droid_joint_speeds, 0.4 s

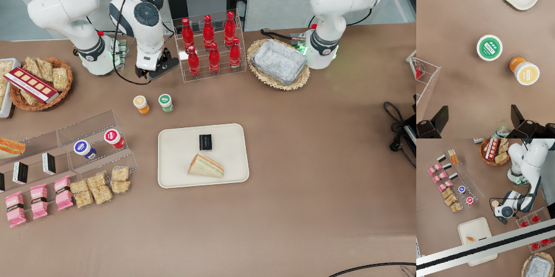R joints 23 -15 33 -147 13 120 13, 189 308 189, -18 -18 -97, 57 -82 4, 89. Camera 859 542 1054, -38 -3 -92, 4 100 -5

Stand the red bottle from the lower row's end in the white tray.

[0.08, 0.06, 0.13, 0.22, 0.01, -0.15, 0.14, 0.00]
